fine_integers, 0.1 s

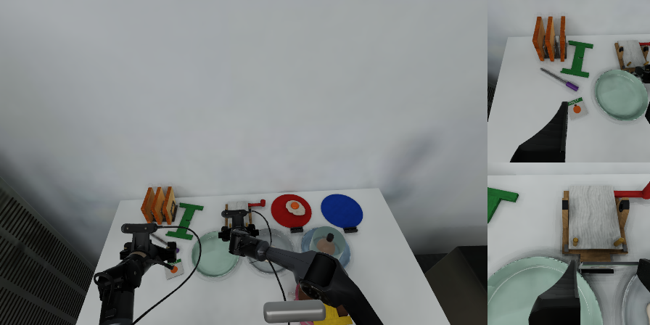R 419 76 68, 64 1 -77, 2 -100 0, 70. L 271 309 258, 69 -3 -72, -5 -100 0, 89. Camera -101 59 959, 70 -2 -71, -5 -100 -2
41905,7567,6790,-29480,-224,-10579,7022,27126,30933,25820,29030,-731,11627,8850

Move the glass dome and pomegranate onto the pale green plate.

40469,6690,8316,-29559,-187,-10556,7016,27462,27614,26021,28673,-1423,11772,8088
